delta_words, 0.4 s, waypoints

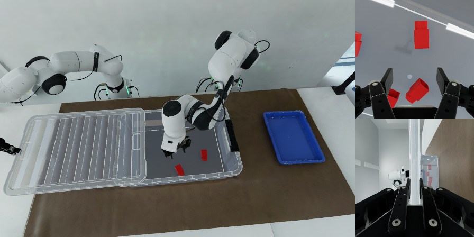R -740 854 362, 97 0 -25, 0 100 1, 18. L 0 923 378, 6 99 -11, -90 0 -44, 67. Camera 1036, 0 84 54, 100 0 0

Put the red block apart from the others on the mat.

R right 0 tipaway 0 close 17 L right 6 down 48 near 48 cw 1 open 1
